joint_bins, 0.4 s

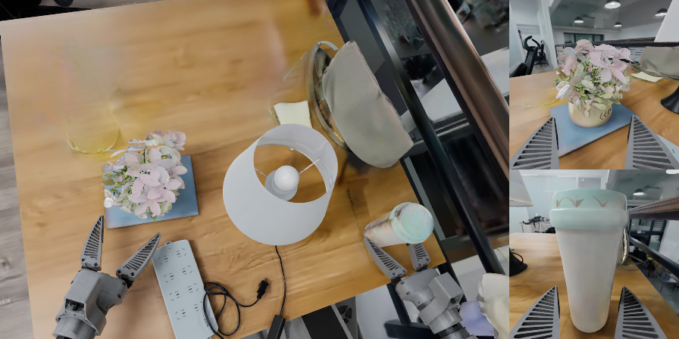R joints -141 -2 -4 -141 -2 -12 -2, 416 -191 54, 95 5 -30, 5 -100 0, 106. L joints 96 66 3 -77 -57 -5 -41, 590 411 79, 80 -51 -33, -54 -84 0, 120. Camera 408 293 878, 29 -23 -93, -29 -95 14

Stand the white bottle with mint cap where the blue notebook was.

119 127 127 126 125 135 127 230 128 128 128 128 128 128 128 255
